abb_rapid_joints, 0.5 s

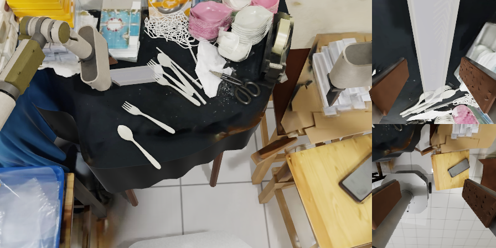R joints 29 39 -101 -67 -108 -126, 430 -378 319, 1 1 -100, -2 -100 -1, 84. L joints 6 85 -29 83 -69 68, 714 140 48, 18 -25 -95, 98 1 19, 65. Camera 59 17 1119, 40 -5 -91, -13 -99 0
T_ROB_R: MoveAbsJ [29.2,38.8,-100.7,-66.9,-107.9,-125.6], vmax, fine, tool0;
T_ROB_R: g_MoveTo 84.0;
T_ROB_L: MoveAbsJ [5.9,85.2,-29.4,83.0,-68.8,68.4], vmax, fine, tool0;
T_ROB_L: g_MoveTo 65.0;

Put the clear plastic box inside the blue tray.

T_ROB_L: MoveAbsJ [6.6,86.0,-28.3,83.1,-68.1,69.3], vmax, fine, tool0;
T_ROB_L: g_MoveTo 63.4;
